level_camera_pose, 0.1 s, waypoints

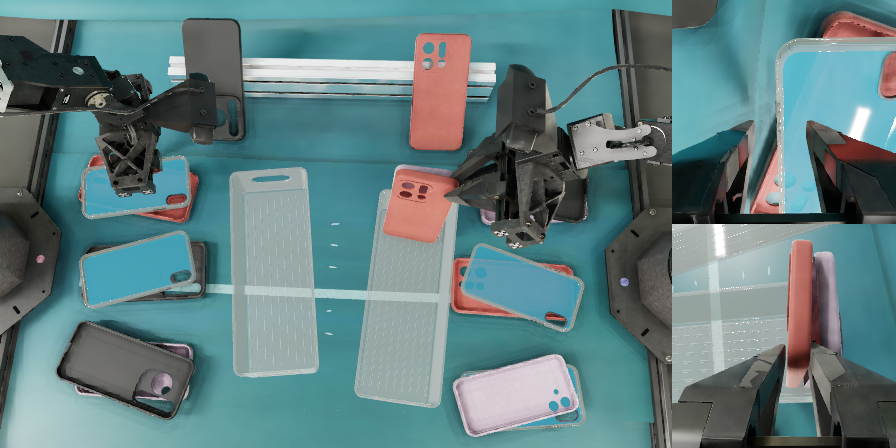R 125 639 229, -74 67 1, 16 17 97, 11. L -272 760 319, -1 100 0, 12 0 -99, 28. Camera 790, -2 96 28, 100 2 0
R531660307426567501516517597011 L432690330499600500512500401028

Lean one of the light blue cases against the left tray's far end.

R531660307426567501516517597000 L432692330499600500512500401029
